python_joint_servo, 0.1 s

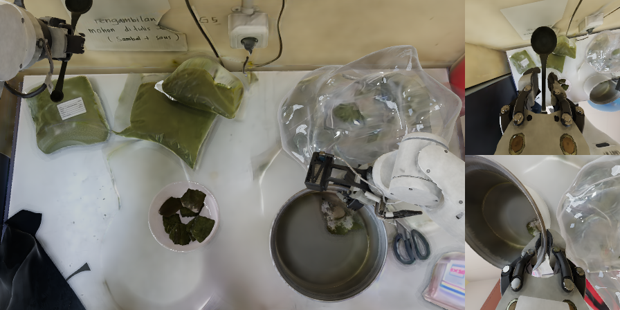R joints 15 -27 -12 -107 1 -26 70, 391 -219 149, 3 29 -96, 94 -33 -7, 9. L joints 112 68 -117 -65 -61 1 -65, 574 248 471, 47 -11 -88, -18 -98 2, 15. Camera 223 13 1090, 26 -1 -97, -3 -100 0
right.servo_j([0.265, -0.469, -0.207, -1.865, 0.026, -0.459, 1.225])
right.gripper.move(0.009)
left.servo_j([1.957, 1.180, -2.050, -1.129, -1.067, 0.025, -1.126])
left.gripper.move(0.015)

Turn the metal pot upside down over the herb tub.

right.servo_j([0.321, -0.438, -0.180, -1.949, 0.090, -0.407, 1.289])
right.gripper.move(0.000)
left.gripper.move(0.000)
